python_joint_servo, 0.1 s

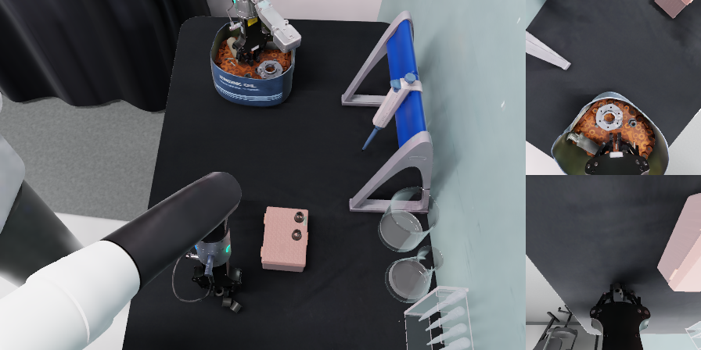R joints 90 7 -124 -72 43 57 46, 423 -73 20, 1 -21 -98, 100 4 0, 19. L joints -88 68 106 -76 -31 44 -57, 423 457 82, 6 -6 -100, -73 -68 0, 10. Camera 533 -286 888, -6 48 -88, 99 12 0
right.servo_j([1.579, 0.116, -2.159, -1.248, 0.744, 0.991, 0.809])
right.gripper.move(0.019)
left.servo_j([-1.531, 1.179, 1.853, -1.322, -0.535, 0.774, -1.001])
left.gripper.move(0.010)

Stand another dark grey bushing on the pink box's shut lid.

right.gripper.move(0.000)
left.servo_j([-1.532, 1.189, 1.854, -1.328, -0.532, 0.768, -1.001])
